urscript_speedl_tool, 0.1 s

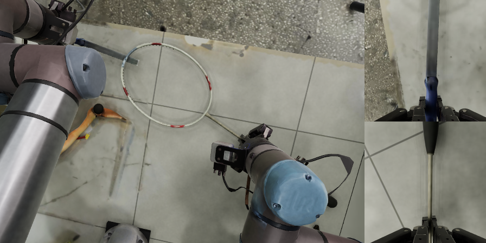R 111 609 -123, -6 100 4, -57 0 -82, 7. L -353 594 148, -10 99 3, -32 0 -95, 19. Camera 642, -9 99 -12, 100 9 0

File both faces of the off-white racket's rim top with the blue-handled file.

speedl(in_tool([0.000, 0.000, 0.000, 0.00, 0.00, 0.00]), a=5) # right
rq_move(255) # right
speedl(in_tool([0.058, 0.001, -0.002, -0.04, 0.04, 0.05]), a=5) # left
rq_move(254) # left
